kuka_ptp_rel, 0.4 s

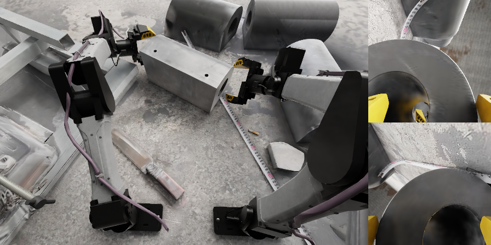R joints -12 107 61 -6 -42 91, 447 -152 91, 58 57 -58, -77 18 -61, 94. L joints 14 155 133 -30 78 -45, 597 155 116, 36 -92 -17, 18 -11 98, 80. Camera 57 4 559, 42 3 -91, 4 -100 -2

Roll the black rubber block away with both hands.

R: PTP_REL {A1 -1.93, A2 -4.41, A3 3.18, A4 -12.11, A5 1.05, A6 -10.39}
R: GRIP(93.8)
L: PTP_REL {A1 -0.30, A2 0.91, A3 2.15, A4 -1.27, A5 -0.45, A6 1.97}
L: GRIP(80.2)
